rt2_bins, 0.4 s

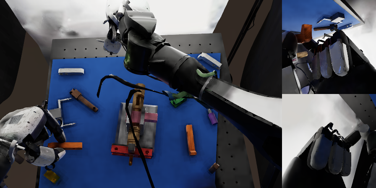R 609 81 113, 10 75 -65, -99 12 0, 11, tips 47 92 64, 49 53 69, 27 75 4, 40 74 -11, 54 71 -26. L 370 190 52, 5 -86 -51, 100 8 -2, 11, tips 31 -93 69, 27 -57 71, 13 -73 13, 26 -76 -3, 41 -77 -15. Camera 174 17 684, 46 -1 -89, -2 -100 0

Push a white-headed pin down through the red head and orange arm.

0 102 124 145 87 65 198 251 128 128 128 128 128 128 128 128 128 128 128 128 128 128 128 125 117 131 133 169 151 255 128 128 128 128 128 128 128 128 128 128 128 128 128 128 128
